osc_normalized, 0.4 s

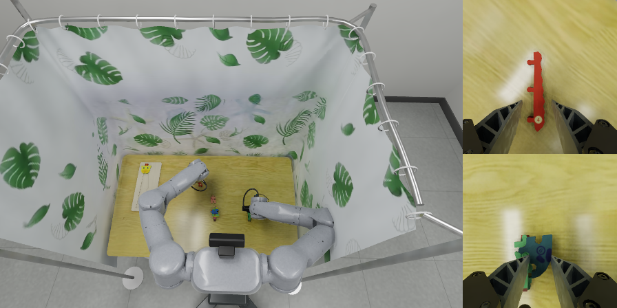R 338 -137 48, 25 -1 -97, -4 -100 0, 23. L 517 198 30, 18 16 -97, 65 -76 0, 35. Camera -84 -14 1407, 50 1 -87, 3 -100 0

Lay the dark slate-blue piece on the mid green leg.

[-0.058, 0.030, -0.017, 0.007, -0.001, -0.065, 0.60, 0.021, 0.017, -0.016, 0.000, 0.001, 0.022, 0.12]
